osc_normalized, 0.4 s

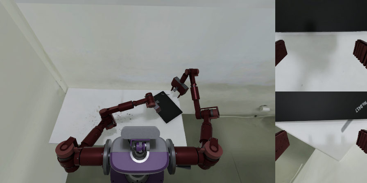R 633 -378 119, -7 12 -99, 85 53 1, 92. L 467 -160 127, 15 -27 -95, -84 -54 2, 92. Camera -138 21 1283, 56 -2 -83, -1 -100 1

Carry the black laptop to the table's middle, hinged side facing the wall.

[0.016, 0.000, -0.031, -0.001, -0.003, 0.001, -1.00, 0.002, -0.029, -0.057, 0.002, -0.003, 0.003, -1.00]
